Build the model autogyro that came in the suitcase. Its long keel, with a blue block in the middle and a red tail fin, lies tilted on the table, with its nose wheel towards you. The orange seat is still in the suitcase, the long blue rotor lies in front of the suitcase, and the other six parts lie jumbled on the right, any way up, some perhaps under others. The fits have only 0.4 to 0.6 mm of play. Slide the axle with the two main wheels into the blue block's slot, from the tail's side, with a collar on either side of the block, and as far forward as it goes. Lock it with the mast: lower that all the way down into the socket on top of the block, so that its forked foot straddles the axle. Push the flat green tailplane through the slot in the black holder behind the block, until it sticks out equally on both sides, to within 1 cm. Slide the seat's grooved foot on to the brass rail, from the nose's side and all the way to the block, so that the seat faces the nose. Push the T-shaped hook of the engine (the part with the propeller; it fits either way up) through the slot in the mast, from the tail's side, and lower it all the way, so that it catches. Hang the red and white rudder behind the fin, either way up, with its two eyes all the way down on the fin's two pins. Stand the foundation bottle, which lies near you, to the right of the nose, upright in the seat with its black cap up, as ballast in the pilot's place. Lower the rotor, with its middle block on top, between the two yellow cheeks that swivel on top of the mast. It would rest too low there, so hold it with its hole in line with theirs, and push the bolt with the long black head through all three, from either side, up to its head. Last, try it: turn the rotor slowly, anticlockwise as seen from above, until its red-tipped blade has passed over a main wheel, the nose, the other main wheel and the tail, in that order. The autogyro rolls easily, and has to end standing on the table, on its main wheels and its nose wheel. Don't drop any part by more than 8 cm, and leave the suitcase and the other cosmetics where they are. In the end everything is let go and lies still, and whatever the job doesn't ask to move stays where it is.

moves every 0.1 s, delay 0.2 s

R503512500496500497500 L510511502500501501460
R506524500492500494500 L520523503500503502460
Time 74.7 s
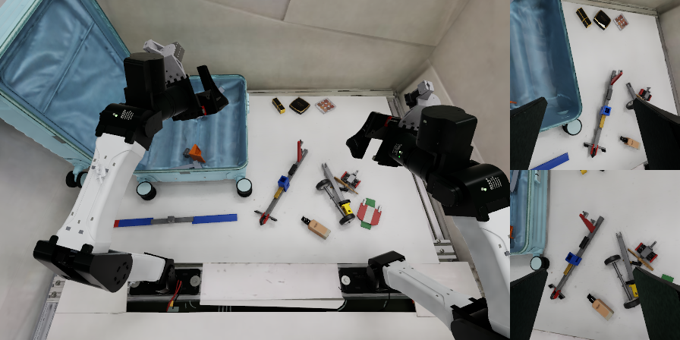C560 R565630345479548585595530506095 L470626373541546579588456480096

R509535500489500491500 L528532505501504503460
R508531500490500491500 L525520505503504502482
R509530499490499490500 L526514507506503501487
R511529498490499490500 L526512508507502500500
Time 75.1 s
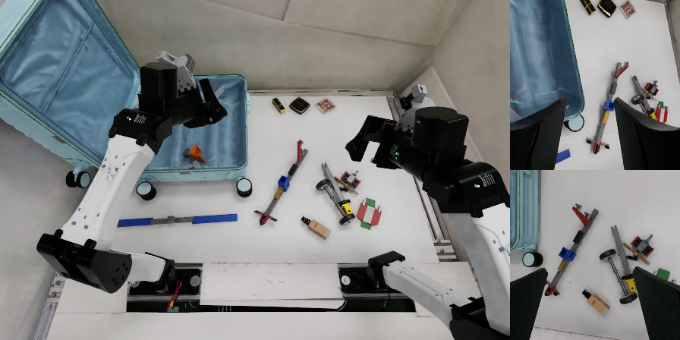C560 R566637345482556581596526503095 L475637372541552575589458480044

R514534497489499489500 L532521506507504501500
R512530497490500490500 L527515504506503500500
R512530495490499490500 L525514504507503500500
R513529494489499489500 L526515503507502500500
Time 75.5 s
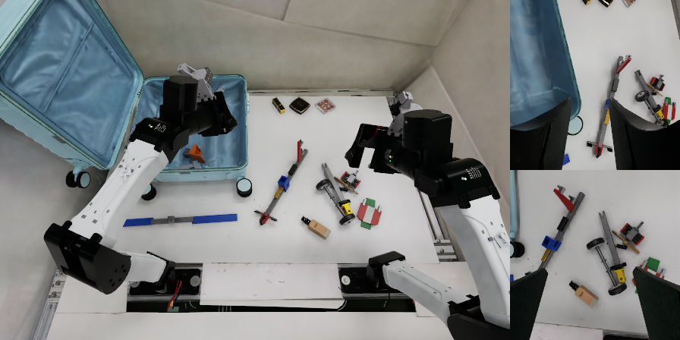C560 R568644344486564576598520501095 L481644372543553574589461477041

R516533492488499488500 L530522500507503500500
R514528494490499490500 L526515499506503500500
R514528492489499490500 L524514499506502499500
R515527490489498490500 L524514498507502499500
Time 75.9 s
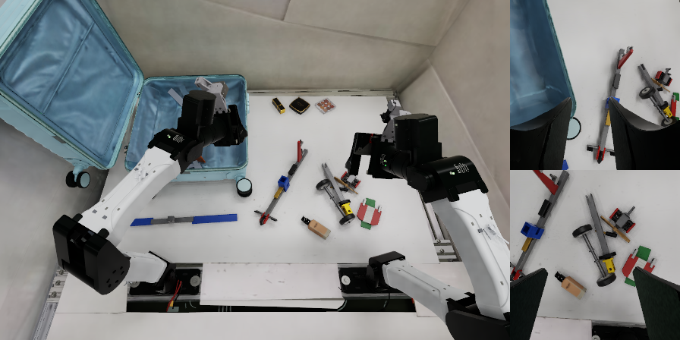C560 R571654342491573567599512501095 L489655370544554572589464472041

R516531488487498489500 L528522493507503500500
R514526489489498490500 L524516494506503500500
R510517493492498492500 L522515493506502499500
R507508496496499495500 L521514494507502498500
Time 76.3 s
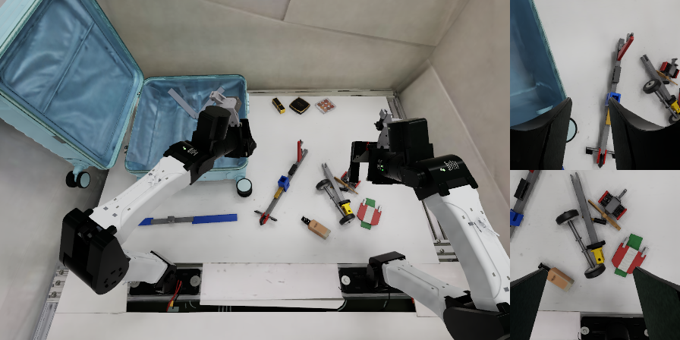C560 R574660340494579561600506501095 L495663367545554571589467469041

R506504498498500496500 L524522488507503499500
R506503498498500496500 L520515490506503499500
R505503498498500496500 L520513489506502498500
R505503498498500497500 L518513489507502498500
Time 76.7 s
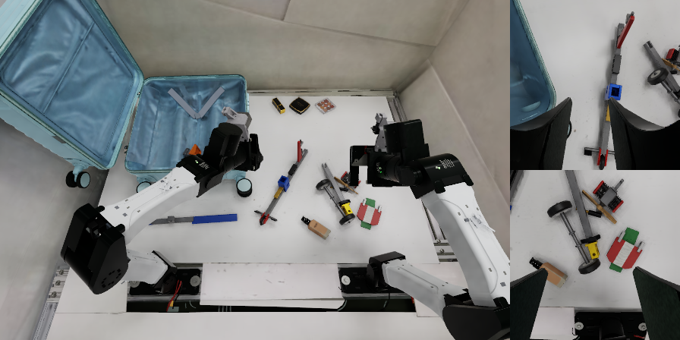C560 R575663339496582558600503502095 L500674361547555569588470464041

R504502499499500497500 L520521483507503499500
R503501499 L517516486506502499500
R502501499 L515514486506502498500
L514513485507502497500
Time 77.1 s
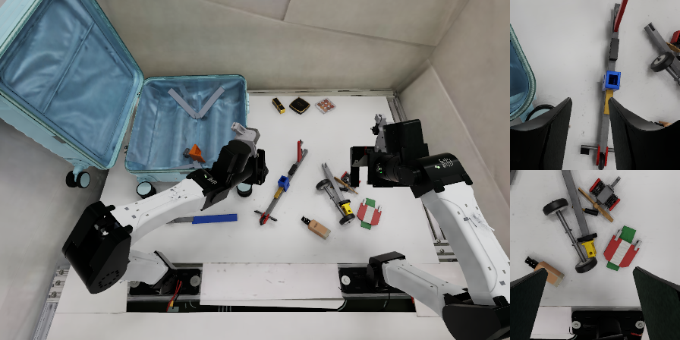C560 R576663339498582557600501502095 L504683355548555568588474460041

L513518480507502498500
L512514482506502498500
L511507487506501497500
L509502492506500496500
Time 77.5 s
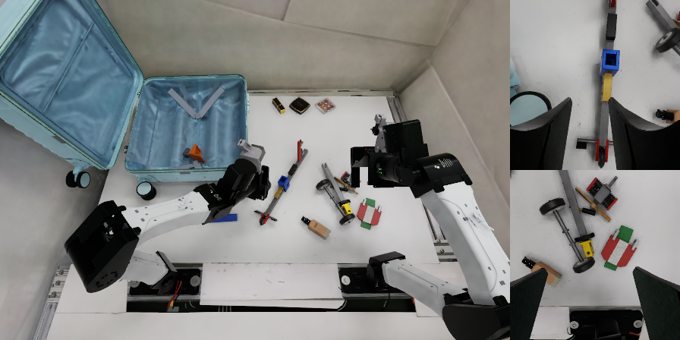C560 R576663339499582557600500502095 L506691347549555568587477456041

L507503491505501496500
L507504490504501497500
L507502492504501497500
L507499494504500496500
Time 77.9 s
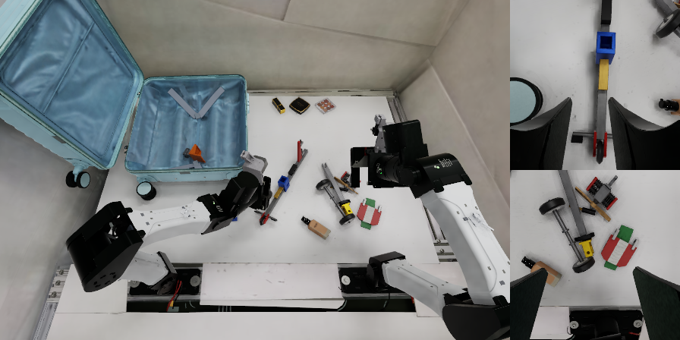C560 R576664339499583556600500502095 L507695343550554568586479454041

L507499495504500496500
L506500495504500497500
L506499495503500497500
L506500495503500497500
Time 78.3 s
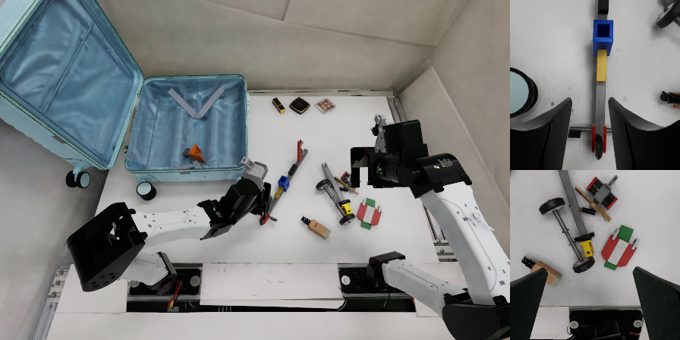C560 R576664339499583556600500502095 L507697341550552569586479453041

L506498497503500497500
L505497499502500497500
L506495501502500497500
L505494501502500497500
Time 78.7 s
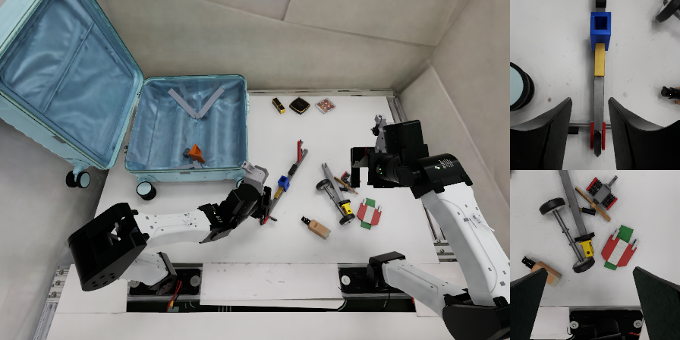C560 R576663339499582557600500502095 L507698339551552569585480452041

L505495501502500497500
L505495501502500497500
L505496501502500497500
L503498500
